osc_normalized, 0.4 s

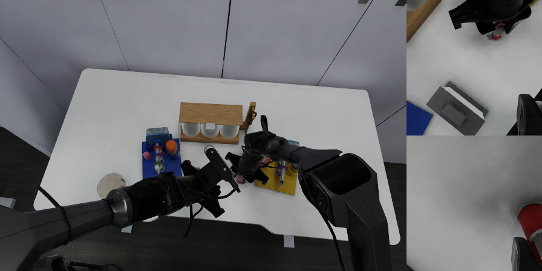R 321 -82 44, -16 8 -98, -52 -86 1, 27. L 240 12 231, 32 -39 -87, -77 -64 0, 13. Camera 83 24 858, 42 4 -91, 9 -100 0

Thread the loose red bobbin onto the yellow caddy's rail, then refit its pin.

[-0.026, -0.062, 0.236, 0.002, -0.006, 0.037, 0.60, 0.000, 0.000, 0.000, 0.000, 0.000, 0.000, 0.88]
